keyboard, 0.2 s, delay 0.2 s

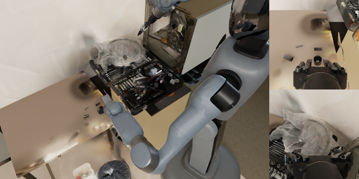R 43 717 1174, -48 84 26, 50 1 87, 103. L -227 1024 740, -41 72 56, 81 1 58, 38. Camera 941, 0 75 66, 100 1 0

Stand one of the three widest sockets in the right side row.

L> r1 w1 x38
